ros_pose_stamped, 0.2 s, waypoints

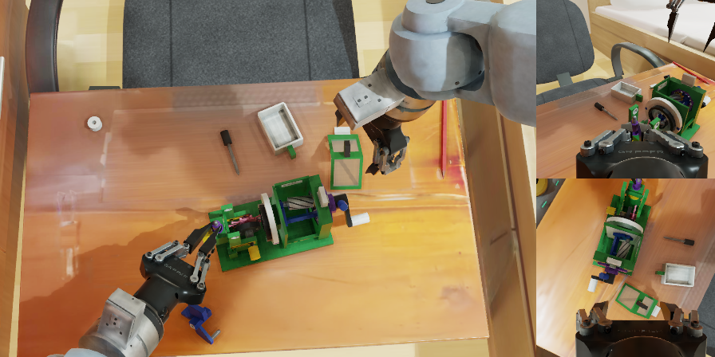R 445 -135 156, 2 17 -99, 88 46 9, 72. L 357 59 101, 72 -48 -49, -55 -83 0, 10. Camera 102 -2 1099, 31 -2 -95, -5 -100 0
right_pose: {position: {x: 0.4454, y: -0.1352, z: 0.1555}, orientation: {x: -0.516, y: -0.853, z: -0.076, w: 0.035}}
right_gripper: {position: 0.0721}
left_pose: {position: {x: 0.3570, y: 0.0590, z: 0.1007}, orientation: {x: 0.826, y: -0.249, z: 0.483, w: 0.147}}
left_gripper: {position: 0.0104}

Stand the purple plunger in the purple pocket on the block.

right_pose: {position: {x: 0.4455, y: -0.1354, z: 0.1555}, orientation: {x: -0.515, y: -0.853, z: -0.076, w: 0.035}}
right_gripper: {position: 0.0720}
left_pose: {position: {x: 0.3561, y: 0.0589, z: 0.0990}, orientation: {x: 0.826, y: -0.250, z: 0.483, w: 0.148}}
left_gripper: {position: 0.0000}
